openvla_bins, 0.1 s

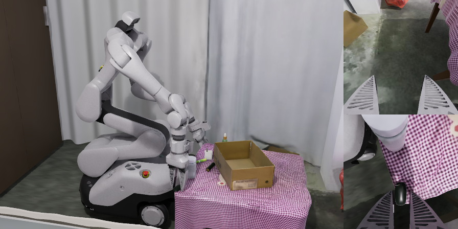R 29 329 1609, -1 94 33, 81 20 -55, 41. L 245 248 2301, 49 85 19, -25 35 -90, 119. Base. Camera 878, 0 -94 -34

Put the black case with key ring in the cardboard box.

128 128 129 129 128 128 61 128 128 128 128 128 128 252 128 128 128
